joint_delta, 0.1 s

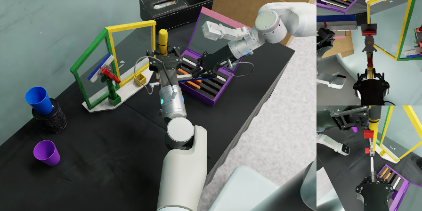R joints 37 53 -49 -114 60 46 -2, 459 -75 152, 51 55 -66, 73 -68 0, 9. L joints -58 45 85 -101 120 20 -16, 531 7 288, 73 -68 9, 68 73 0, 22. Camera 213 419 840, 33 -40 -86, -78 -63 0

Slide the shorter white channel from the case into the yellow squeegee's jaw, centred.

R502499500501499500500491 L500500500500500500500478
